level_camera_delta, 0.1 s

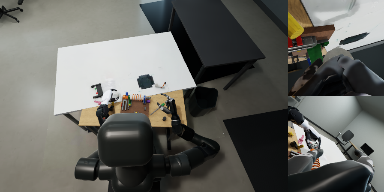R 119 853 431, -92 -9 37, 33 -68 65, 58, tips -23 96 167, -25 173 180, -27 98 112, -46 102 113, -63 103 107. L -204 1033 565, 82 44 37, -26 -28 92, 52, tips 47 101 159, 49 174 163, 42 111 102, 62 113 95, 77 117 89. Camera 1125, 1 88 47, 100 -2 0

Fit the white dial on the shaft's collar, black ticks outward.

R477485487521494487506t500500500i500499500 L514480455501523496451t500500500r500500500
